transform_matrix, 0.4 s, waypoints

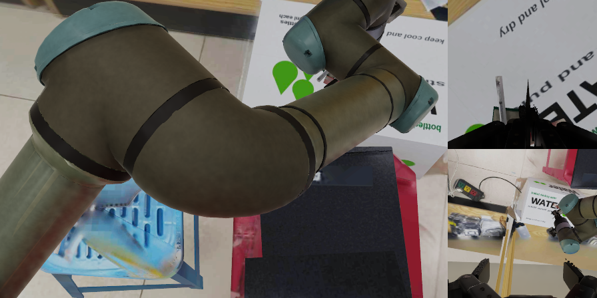R 377 -363 872, 50 0 -87, -2 100 -1, 88. L 631 -148 257, -1 0 -100, -75 -66 0, 7. Camera 146 -8 1285, 30 9 -95, 2 -100 -9
right matrix: -0.866 -0.017 0.499 0.377 -0.020 1.000 -0.001 -0.363 -0.499 -0.011 -0.866 0.872; gripper: 0.088
left matrix: 0.659 -0.752 -0.008 0.631 -0.752 -0.659 0.003 -0.148 -0.008 0.004 -1.000 0.257; gripper: 0.007

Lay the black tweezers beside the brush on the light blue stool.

left matrix: 0.668 -0.744 -0.004 0.631 -0.744 -0.668 0.001 -0.148 -0.004 0.002 -1.000 0.284; gripper: 0.000
